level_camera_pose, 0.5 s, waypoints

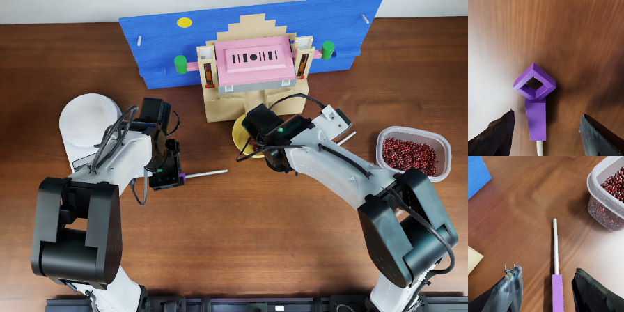R 189 791 332, 61 65 45, 60 0 -80, 36. L -153 873 279, 13 99 4, -16 -2 99, 57. Camera 895, -1 94 35, 100 1 0
R547698333561565545560500420036 L462718320513599504484498599057

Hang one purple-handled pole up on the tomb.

L462720318513599502484500599057
